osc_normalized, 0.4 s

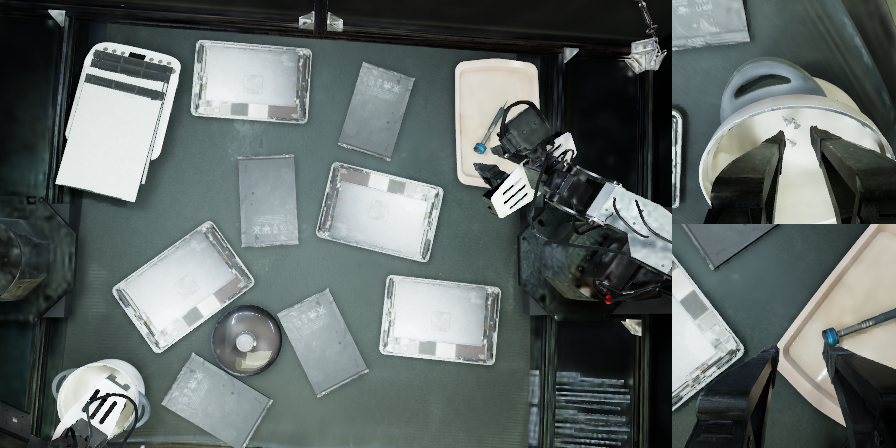R 163 -297 92, 44 37 -82, 64 -77 0, 31. L -229 305 32, 1 0 -100, -82 57 0, 18. Camera 6 -12 840, 7 -6 -100, 0 -100 6

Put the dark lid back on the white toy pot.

[0.000, 0.000, 0.000, 0.000, 0.000, 0.000, 0.01, 0.016, -0.019, 0.297, 0.003, -0.004, 0.001, 0.41]
